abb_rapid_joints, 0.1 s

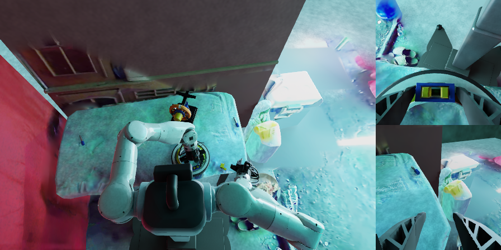R joints 16 28 -77 -134 60 -16 -51, 270 -384 117, 79 -34 -51, -39 -92 1, 40. L joints 0 -92 38 -74 -34 -15 -57, 273 -105 69, -43 -14 -89, -31 95 0, 56. Camera -169 -33 1320, 50 -3 -86, -5 -100 0
T_ROB_R: MoveAbsJ [16.1,28.3,-76.6,-133.7,60.4,-16.0,-51.4], vmax, fine, tool0;
T_ROB_R: g_MoveTo 40.3;
T_ROB_L: MoveAbsJ [0.0,-92.4,37.6,-73.5,-33.8,-14.8,-56.8], vmax, fine, tool0;
T_ROB_L: g_MoveTo 55.7;

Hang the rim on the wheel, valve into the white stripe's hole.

T_ROB_R: g_MoveTo 39.9;
T_ROB_L: MoveAbsJ [-0.9,-91.9,37.2,-73.9,-34.3,-14.9,-57.4], vmax, fine, tool0;
T_ROB_L: g_MoveTo 62.6;
